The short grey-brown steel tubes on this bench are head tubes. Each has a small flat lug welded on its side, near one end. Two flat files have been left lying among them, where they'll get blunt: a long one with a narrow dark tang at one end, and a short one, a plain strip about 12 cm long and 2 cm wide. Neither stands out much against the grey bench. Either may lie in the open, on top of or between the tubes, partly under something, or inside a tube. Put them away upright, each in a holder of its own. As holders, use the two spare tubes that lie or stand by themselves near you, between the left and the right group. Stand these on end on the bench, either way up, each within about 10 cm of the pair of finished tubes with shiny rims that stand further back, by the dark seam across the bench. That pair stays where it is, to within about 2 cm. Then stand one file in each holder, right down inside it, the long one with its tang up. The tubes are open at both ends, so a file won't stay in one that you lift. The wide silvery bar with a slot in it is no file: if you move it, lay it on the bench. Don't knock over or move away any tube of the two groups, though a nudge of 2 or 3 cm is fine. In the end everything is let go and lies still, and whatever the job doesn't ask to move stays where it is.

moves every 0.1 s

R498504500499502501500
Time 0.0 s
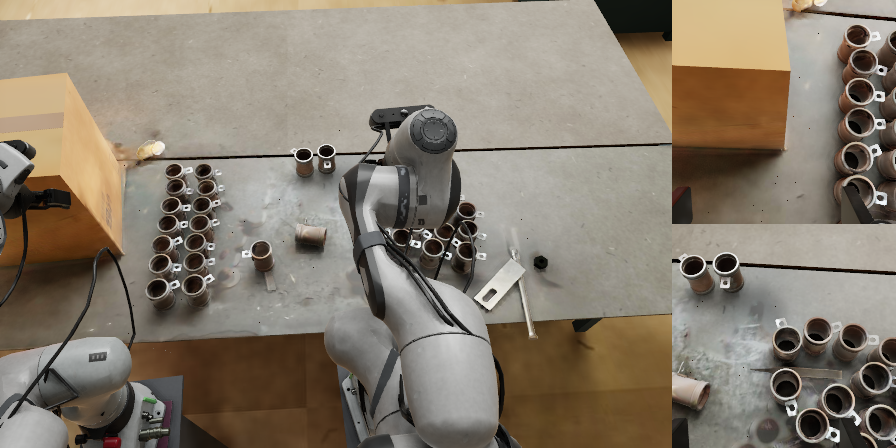C558 R533705415495587548599499511088e535660264 L351706391494589546599499516088e390659246

R496507501498505502500
R491516502495511505500
R487524504493515507500
R484530506492519509500
R484534508491522510500
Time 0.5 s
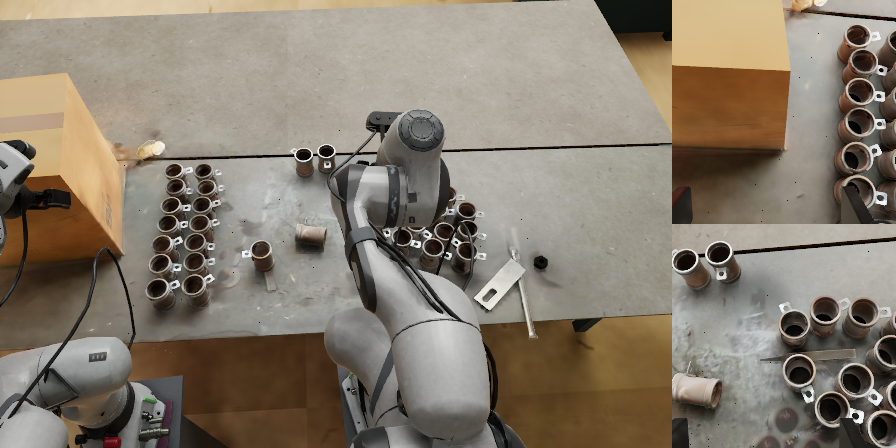C558 R528712415495590543600507497088e533657266 L351706391494589546599499516088e390659246

R484535509491523510500
R484535510491524510500
R484535510491524510500
R484535510490524511500
R484535510490524511500
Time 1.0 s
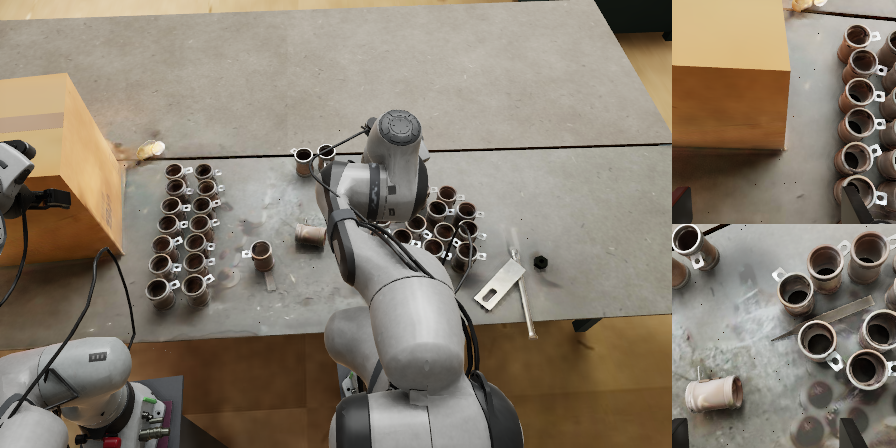C558 R522725416494595532593517467088e529649275 L351706391494589546599499516088e390659246

R483534510490524511500
R483534510491524510500
R482534511491525510500
R482534511491525511500
R482534511490524511500
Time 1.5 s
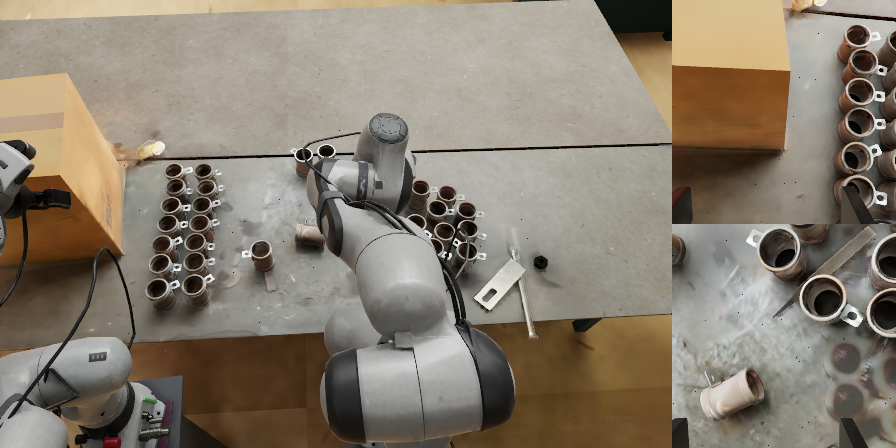C558 R515739417489597523576523440088e526641287 L351706391494589546599499516088e390659246

R483534511490524511500
R482534512490524511500
R482533513490524511500
R481533513490524511500
R480533513490524511500
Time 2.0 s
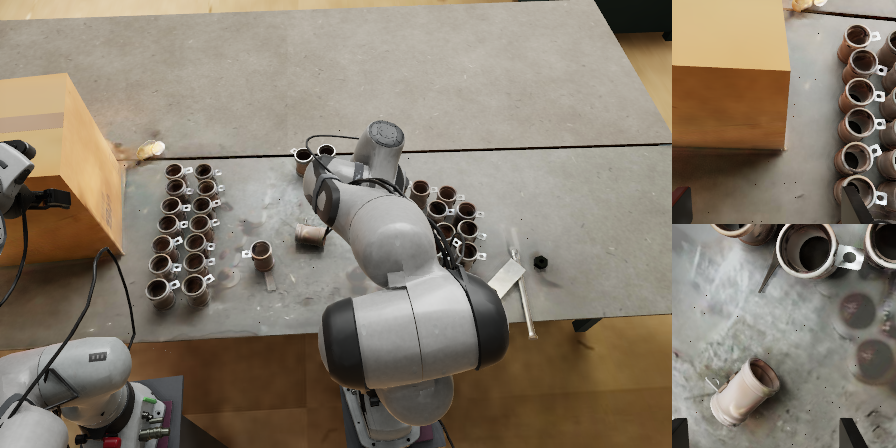C558 R509750418482597515555523420088e526636300 L351706391494589546599499516088e390659246

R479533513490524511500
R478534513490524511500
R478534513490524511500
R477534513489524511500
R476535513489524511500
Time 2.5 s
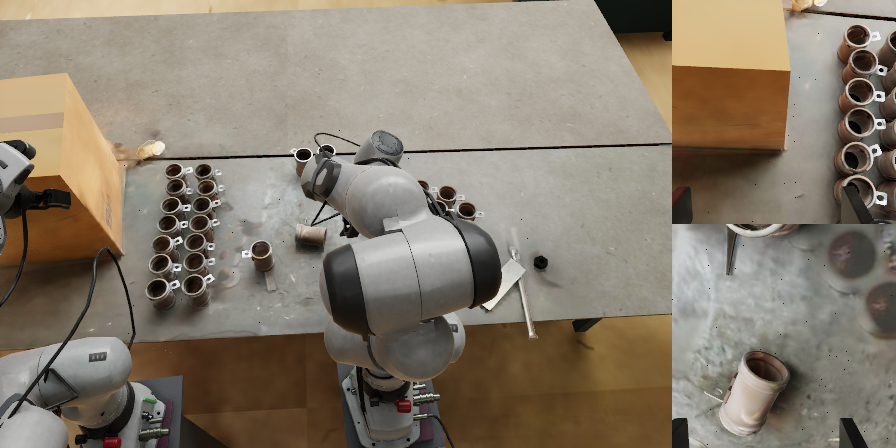C558 R502764420471595509523516404088e525632319 L351706391494589546599499516088e390659246

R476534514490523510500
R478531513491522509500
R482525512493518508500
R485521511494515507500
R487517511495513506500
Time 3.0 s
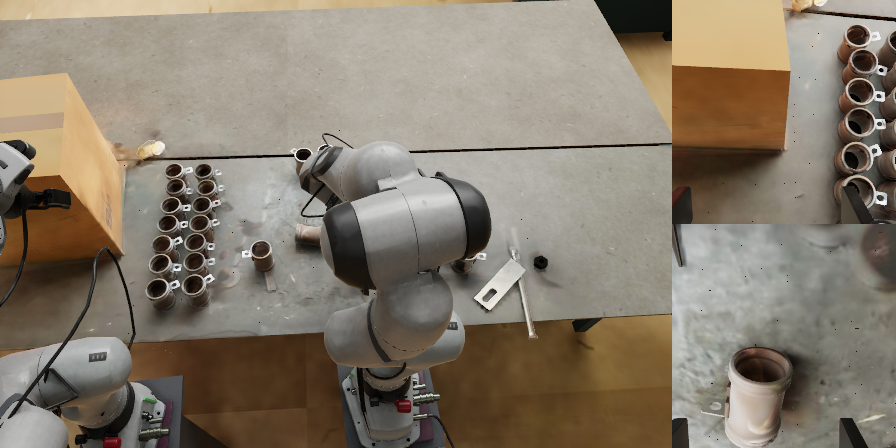C558 R496774422463593506500506400088e525632334 L351706391494589546599499516088e390659246

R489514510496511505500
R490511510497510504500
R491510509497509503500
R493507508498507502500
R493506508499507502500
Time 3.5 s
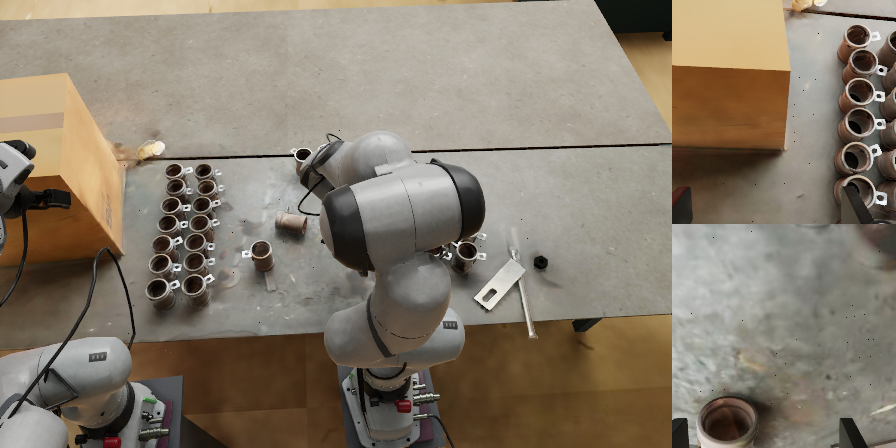C558 R494779423460592505491502400088e525633340 L351706391494589546599499516088e390659246

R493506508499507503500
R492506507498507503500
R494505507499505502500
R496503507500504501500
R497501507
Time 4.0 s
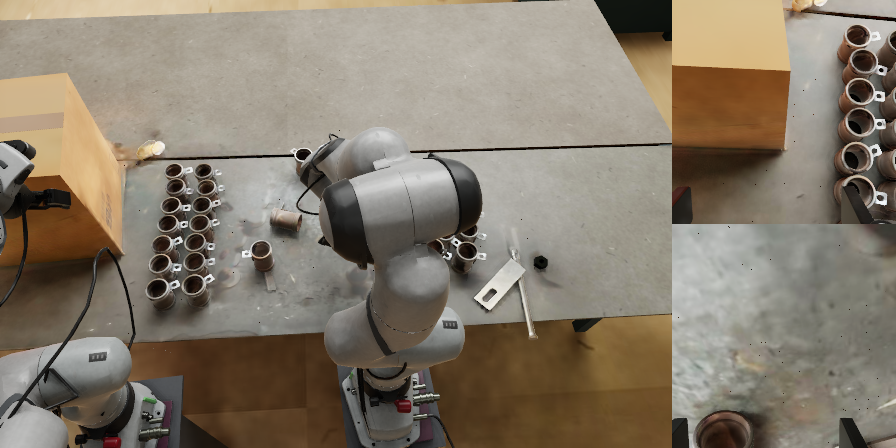C558 R492781423458591505485499401088e524633343 L351706391494589546599499516088e390659246

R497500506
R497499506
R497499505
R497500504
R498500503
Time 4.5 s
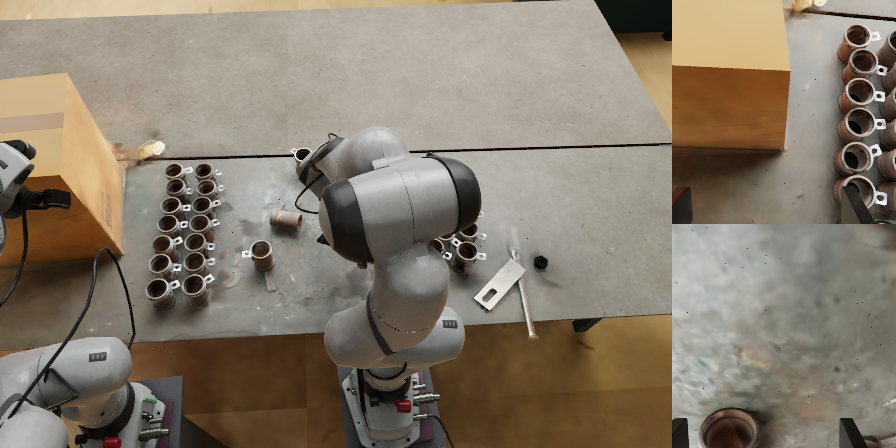C558 R491780424458591507484500401088e524634344 L351706391494589546599499516088e390659246

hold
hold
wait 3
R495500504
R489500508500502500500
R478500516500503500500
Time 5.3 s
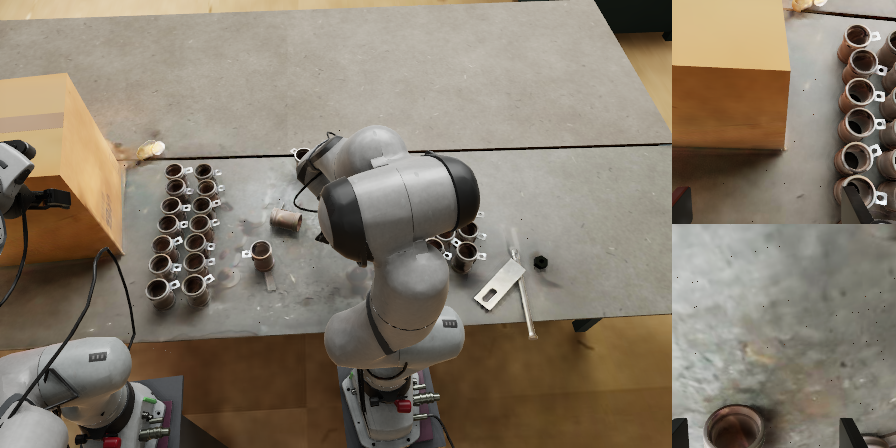C558 R491780425458590507483500401088e524634344 L351706391494589546599499516088e390659246

R468501521499504500500
R468501521499504500500
R469503520499504500500
R474503518500503500500
R478503516500503500500
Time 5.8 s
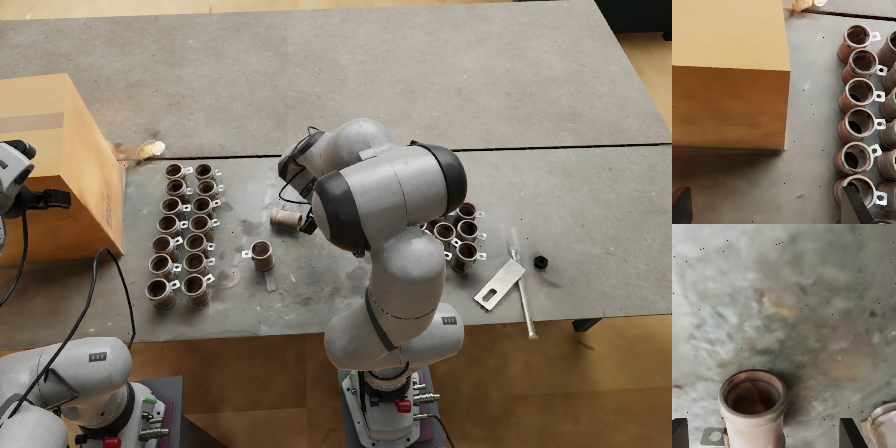C558 R480780432458590509478500402088e521635350 L351706391494589546599499516088e390659246

R482502514
R485502512500502500500
R488501509
R490501508500501500500
R491501507
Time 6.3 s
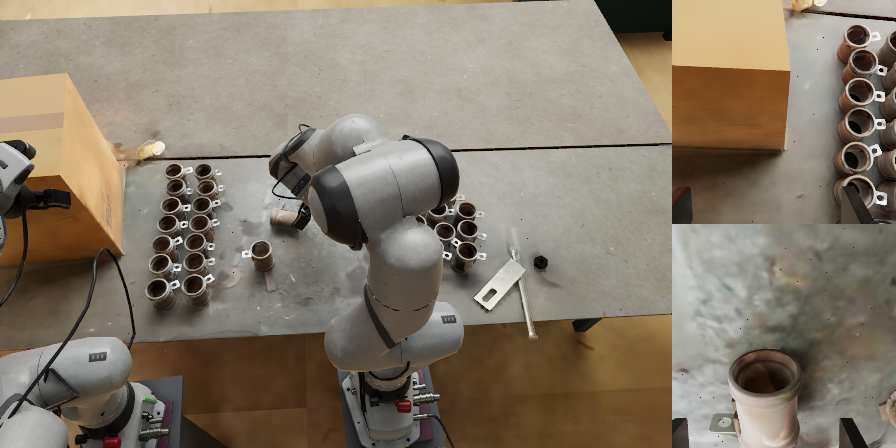C558 R474781437458590511475500403088e520637354 L351706391494589546599499516088e390659246

R491500506500501499500
R491500506
R491500505500501499500
R494500503
R497501502
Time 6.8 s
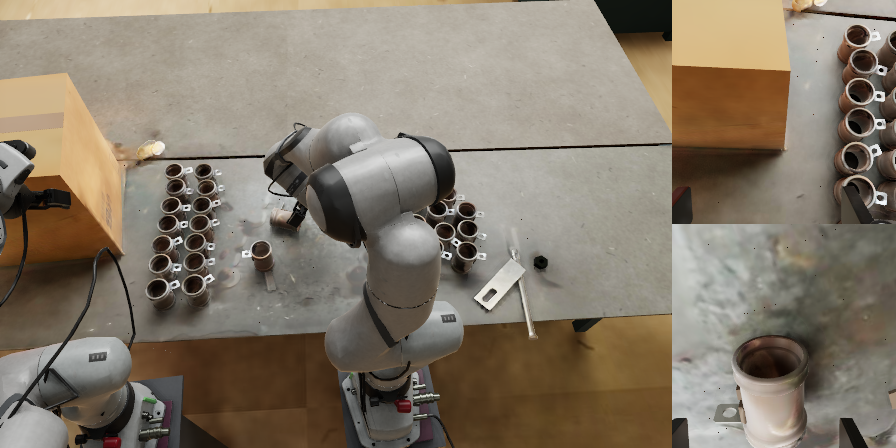C558 R471781438459590512473500404088e519638355 L351706391494589546599499516088e390659246

hold
hold
hold
hold
hold
